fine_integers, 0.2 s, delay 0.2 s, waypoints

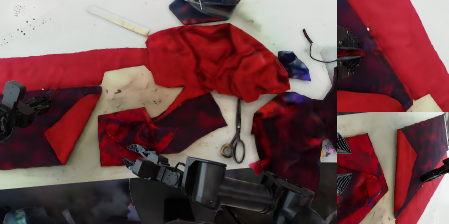R 188 191 64, 26 72 -65, 94 -34 0, 34. L 375 507 39, 40 -22 -89, -47 -88 1, 13. Camera 261 57 1010, 8 0 -100, 0 -100 0
18769,19106,6350,-20329,-14240,-9397,3411,37483,50725,3899,28503,-7152,6815,1264

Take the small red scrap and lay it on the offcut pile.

22780,16122,12350,-19338,-15642,-10047,3544,37536,36726,11899,24586,-13187,9134,0
